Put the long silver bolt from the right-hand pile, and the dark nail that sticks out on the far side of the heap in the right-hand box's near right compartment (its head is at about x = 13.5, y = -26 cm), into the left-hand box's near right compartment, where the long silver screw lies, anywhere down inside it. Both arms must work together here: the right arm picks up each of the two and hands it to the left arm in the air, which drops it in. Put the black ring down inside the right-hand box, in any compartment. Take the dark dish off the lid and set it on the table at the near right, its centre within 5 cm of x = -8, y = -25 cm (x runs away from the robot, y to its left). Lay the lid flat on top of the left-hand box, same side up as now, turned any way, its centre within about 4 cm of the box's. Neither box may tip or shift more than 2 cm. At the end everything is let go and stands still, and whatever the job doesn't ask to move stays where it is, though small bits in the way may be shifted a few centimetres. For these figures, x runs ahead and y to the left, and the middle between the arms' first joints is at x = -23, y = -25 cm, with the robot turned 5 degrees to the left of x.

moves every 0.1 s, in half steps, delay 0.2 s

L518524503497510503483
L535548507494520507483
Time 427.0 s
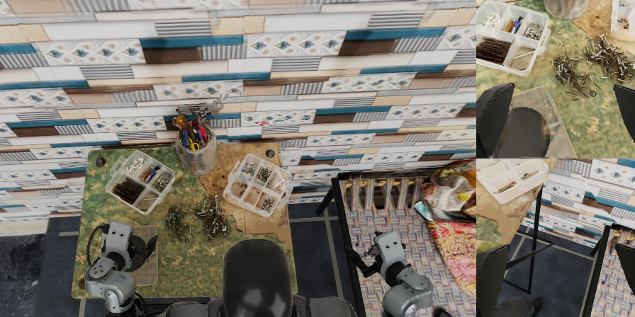C564 R582728307465558574591503541082e585725244 L445732314529560575595494468082e444731253

L535544507495520509491
L537546508497520512481
L543552509494522513482
L535544507495520511491e506502485
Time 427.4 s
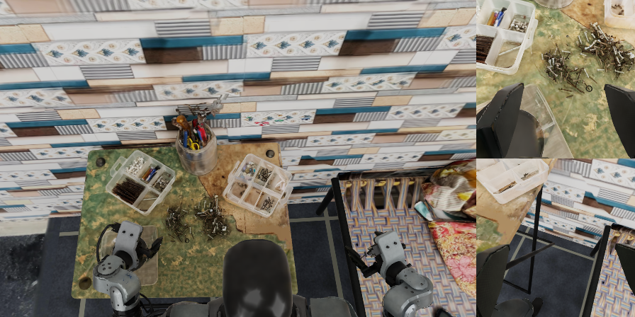C564 R582728307465558574591503541082e585725244 L449739314534563570592494461062e446733252

L537544508494520513473e501498490
L547552509491520510474
L541542509494514507485
L539544508490510508500
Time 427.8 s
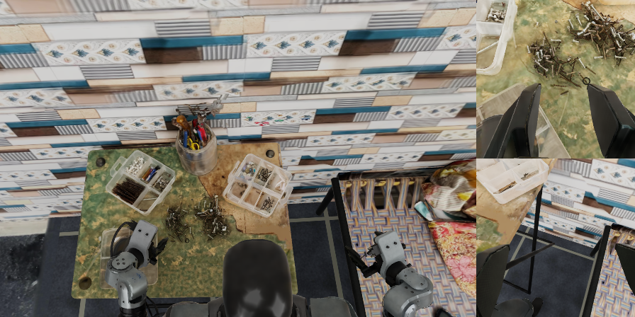C564 R582728307465558574591503541082e585725244 L455748315536569563587499451032e447735250

L535544509489504510500
L535544507487504511500
L524528504492502508500
L522520504494502507500
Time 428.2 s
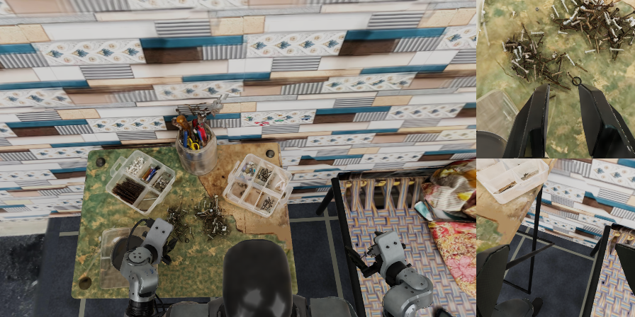C564 R582728307465558574591503541082e585725244 L463758316536575555585499447023e449736252

L519518505494500507500
L519518505495498505500
L517516505495498505500
L514512504
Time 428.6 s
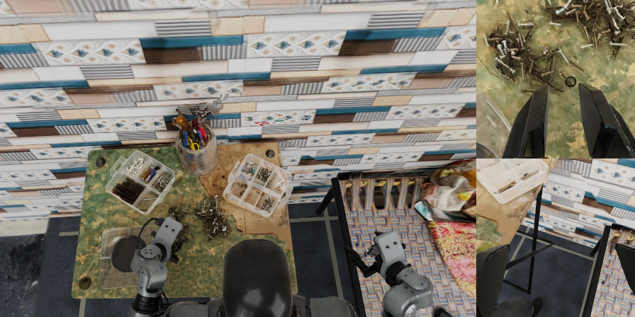C564 R582728307465558574591503541082e585725244 L465762317533579552585499447023e449737255

L511508505497500503500
L511506505
L511506505497500503500
L509508505497500503500
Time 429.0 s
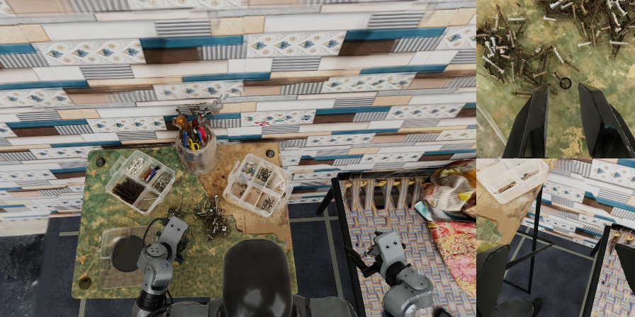C564 R582728307465558574591503541082e585725244 L468764317531581549585499448023e450738256

L507506504
L505504503
L505498503
L503496505
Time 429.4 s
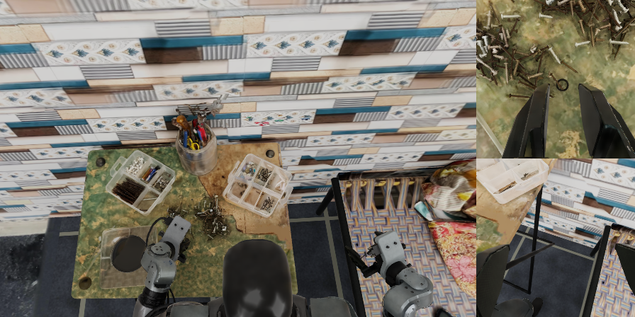C564 R582728307465558574591503541082e585725244 L469766317530583547585499448023e451738258

L503496505
L503494505
L503494505
L503494505
L502494507
L502494507
L501496504
L501496502
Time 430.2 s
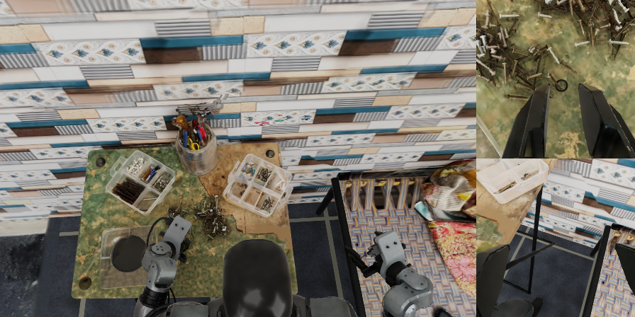C564 R582728307465558574591503541082e585725244 L469766317530583547585499448023e451738258

L501496502
L501496502
L501496502
L501496502
L501496502
L501496502
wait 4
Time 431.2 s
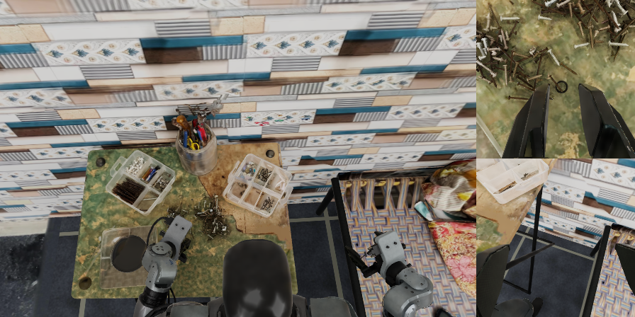C564 R582728307465558574591503541082e585725244 L469766317530583548585500448023e451738258

L500504500497498503500
L500510500495498505500
L501514498493500504500
L497516495493500504500
L495518495491500504500
L495516495492500506500
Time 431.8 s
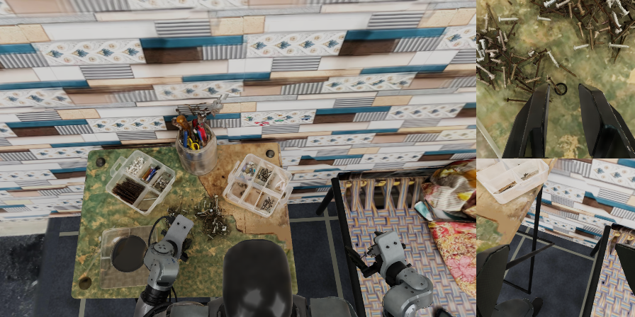C564 R582728307465558574591503541082e585725244 L470767318528584547585500448023e451738260

L497516497492500506500
L497518495490500506500
L495516497490498506500
L495518497493498504500
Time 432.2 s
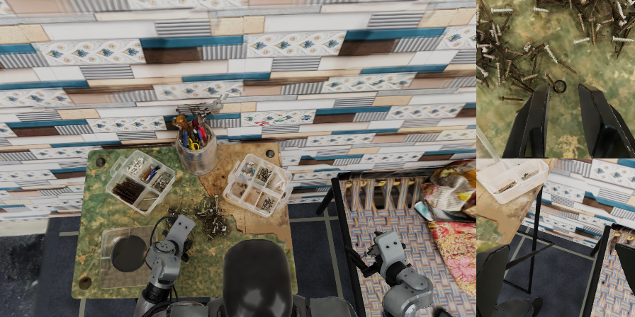C564 R582728307465558574591503541082e585725244 L470769317527586543585500447023e451738261

L495516497
L497514497
L499514498
L499514498
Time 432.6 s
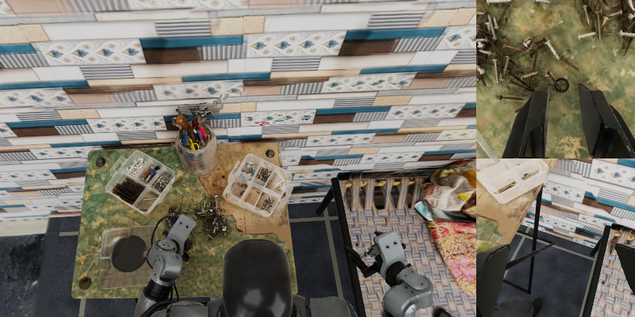C564 R582728307465558574591503541082e585725244 L469771317525588541586500448023e451738261

L497514497
L499514498
L499512498
L499512498
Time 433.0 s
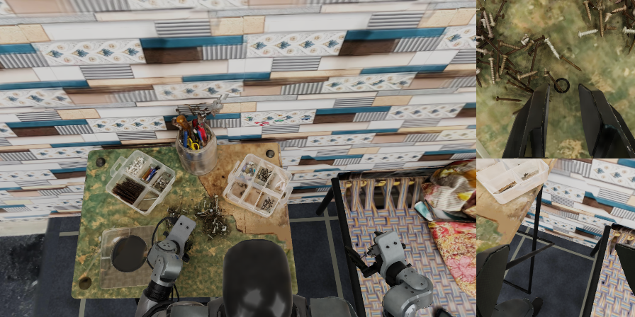C564 R582728307465558574591503541082e585725244 L469773317525588541586500448023e452739261

L497514495
L497516495
L500500500500500500500
L500500500
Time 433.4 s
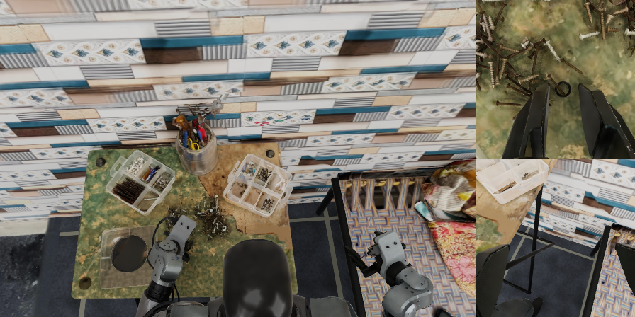C564 R582728307465558574591503541082e585725244 L470773318525587542585501447023e452739260

hold
hold
hold
hold
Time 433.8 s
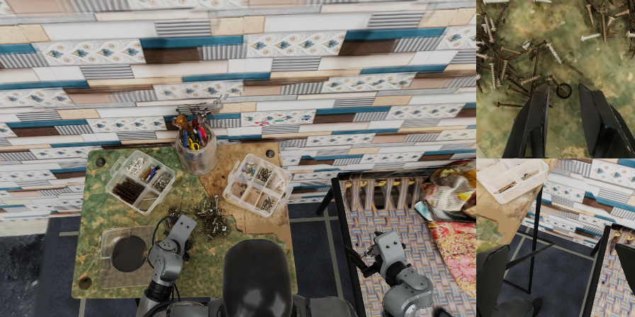C564 R582728307465558574591503541082e585725244 L469773318525587542585501448023e452739261

L499502498
L497500495
L497502495
L497502495
L497502495
L497504495
L499504496500500500485
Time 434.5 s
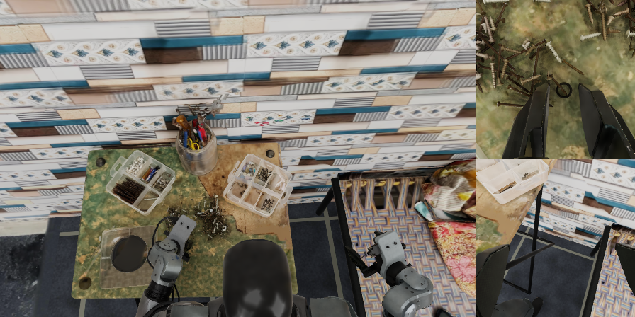C564 R582728307465558574591503541082e585725244 L469773318525587542585501447023e452739260

L499504496500500500485
L497502497500500500493
L497502497
L497504497
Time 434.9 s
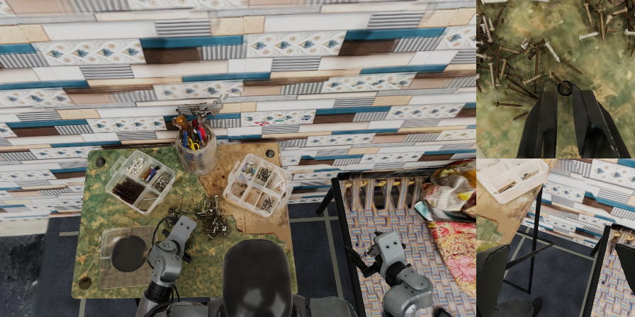C564 R582728307465558574591503541082e585725244 L470773318525587543585501447012e452739260

L497504497
L497504497498498499504
L497504497
L497502497
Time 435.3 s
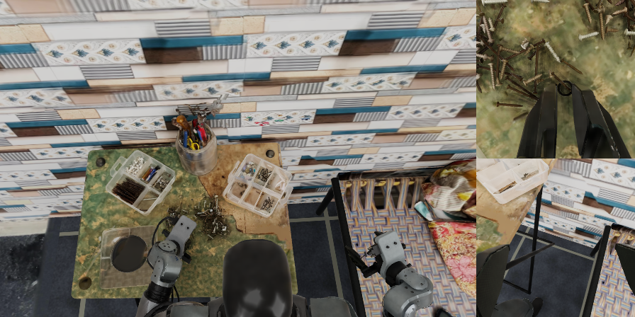C564 R582728307465558574591503541082e585725244 L469773318525587543585502447012e452739260

L497504497
L497504497
L499502498
L497502497
L497504497
L499504498
L499504498
L499502498
L497502497
L497504497
L499504498
L499502498
L497502497
L499502498
L499504498
L499504498
L499504498
L497504497
L497502497
L499502498
L499504498
L499504498
L498502493
L500500492
L502500486
L503500480
L504498478
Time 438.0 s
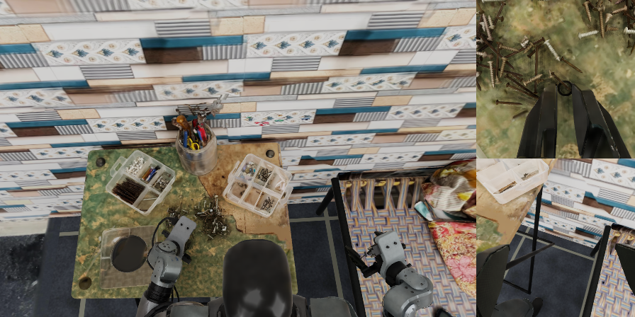C564 R582728307465558574591503541082e585725244 L469773317525587542585501447012e452739259

L504498478
L504492485
L503486490
L501456496510512494500
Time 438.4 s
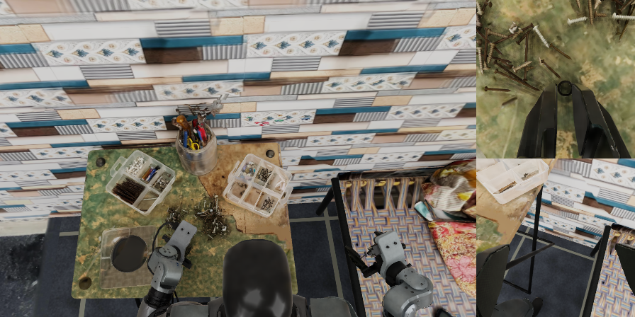C564 R582728307465558574591503541082e585725244 L470773313525587542585501447012e452739257

L500428500516524488500
L519420522518534486500
L539426541516538486500
L552456553508532492500
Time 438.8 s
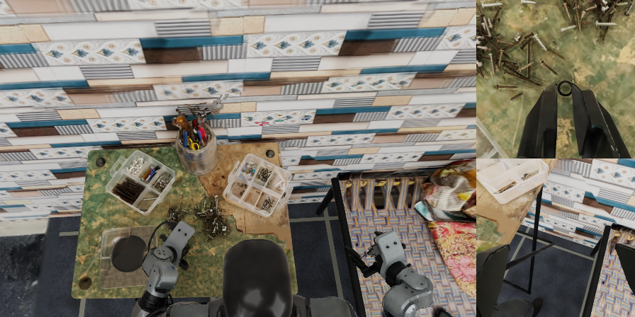C564 R582728307465558574591503541082e585725244 L471763314534583544579501438012e449736258

L552486551499526498500
L550502546494520500500
L546506545491518504500
L549504550491518504500
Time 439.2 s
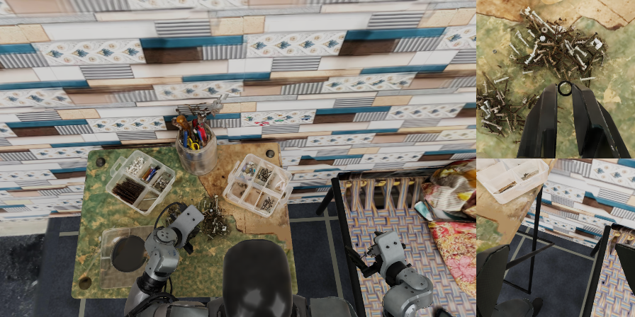C564 R582728307465558574591503541082e585725244 L480756325544579542566503425012e448733271

L549504548493516502500
L549506548493518502500
L550502553495518503500
L548500552495518503500
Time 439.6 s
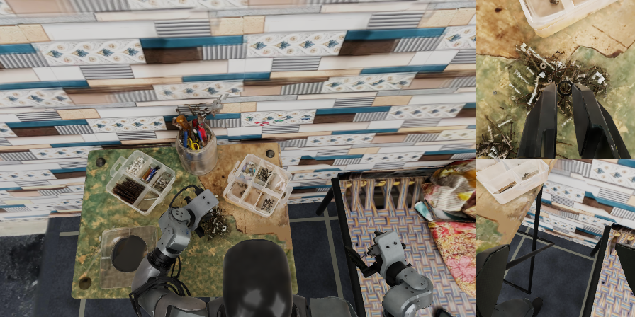C564 R582728307465558574591503541082e585725244 L489756334547581535558502418012e452730283

L548502552495518503500
L549500557496518501500
L545498556498518501500
L545502558497518503500
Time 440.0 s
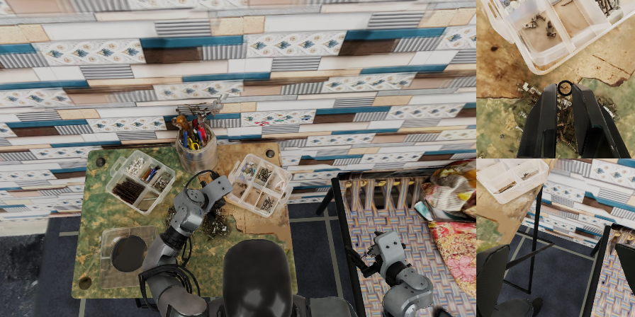C564 R582728307465558574591503541082e585725244 L497755342549582528549501413012e458726293

L543504557499518504500
L539506554499516502500
L518506534499508502500
L507518519
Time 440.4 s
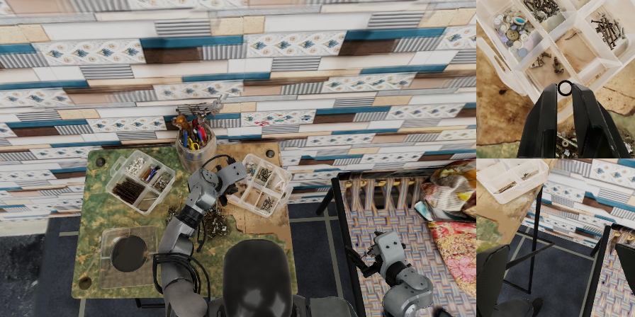C564 R582728307465558574591503541082e585725244 L507756353551583521537500407012e468720301

L504524509
L510524511502504499500
L506516510
L504512507
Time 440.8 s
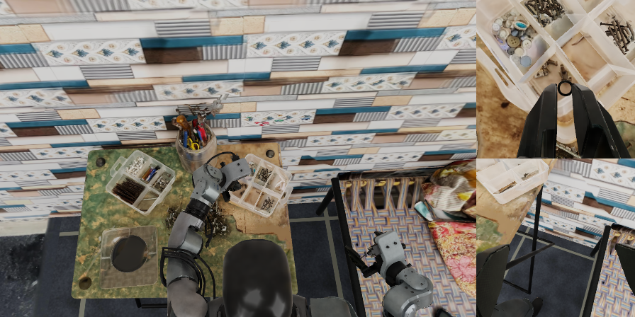C564 R582728307465558574591503541082e585725244 L507761355551584519536499407012e473718303

L506504508
L508502508
L507504506
L505504505
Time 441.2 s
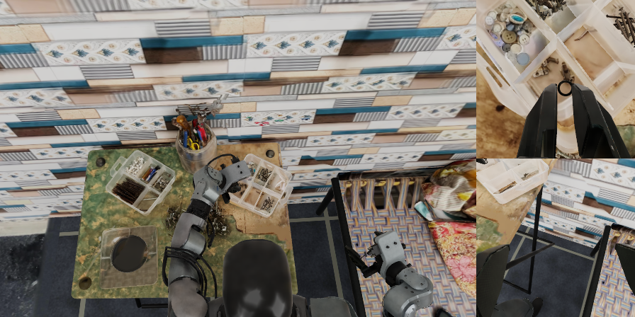C564 R582728307465558574591503541082e585725244 L507764355551584518535499407012e475718303

L507504506
L505506503
L505502503
L507496504
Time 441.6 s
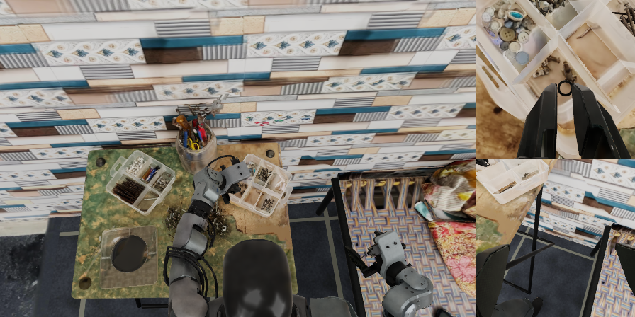C564 R582728307465558574591503541082e585725244 L507766355551584518536499407012e476719303

L507492504
L507492504
L507492504
L507492504
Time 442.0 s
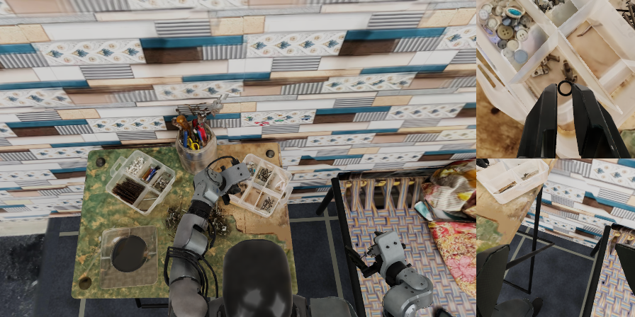C564 R582728307465558574591503541082e585725244 L507767355551584518535499407012e476719303

L507492504
L507492504
L507492504
L507492504
L507492504
L507492504
L507492504
L507492504
L507492504
L507492504
L505492503
L503492505
L503492503
L503494503
L503494503
L501496502
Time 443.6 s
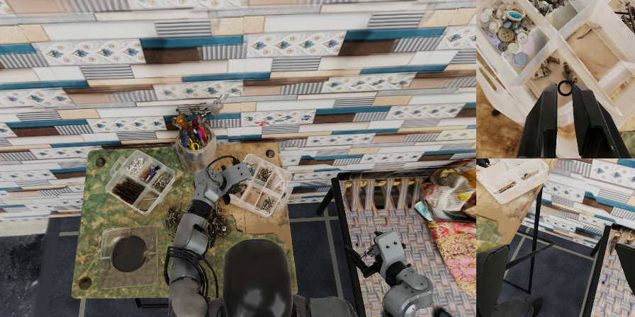C564 R582728307465558574591503541082e585725244 L508766355551584519535499406012e476719303

L501496502
L501496502
L501496502
L503494503
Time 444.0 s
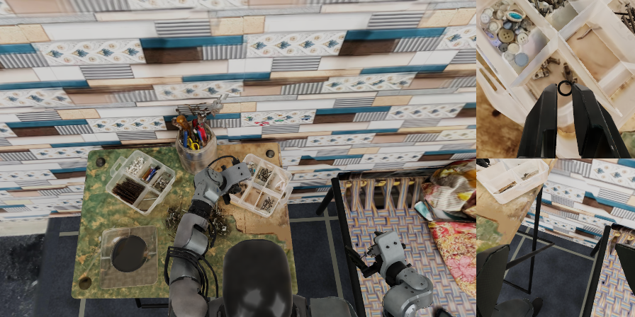C564 R582728307465558574591503541082e585725244 L508766355551584519535499406012e476719303

L503494503
L504494501
L502496501
L502496501
